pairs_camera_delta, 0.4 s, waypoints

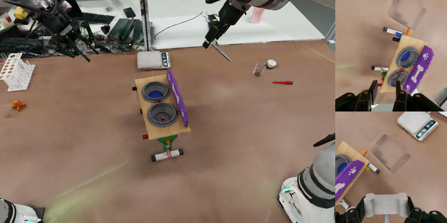R 168 -273 858, -38 51 77, 59 -50 63, 66. L -260 -193 731, 55 58 60, 72 -69 1, 34. Camera 857, 0 -62 -79

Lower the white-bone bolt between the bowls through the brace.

R: position x=-78 y=+0 z=-10 rotation rx=+0.3 ry=-9.1 rz=-0.3 grip=-40 | L: position x=+13 y=-40 z=+12 rotation rx=+2.2 ry=+12.0 rz=+2.7 grip=-1
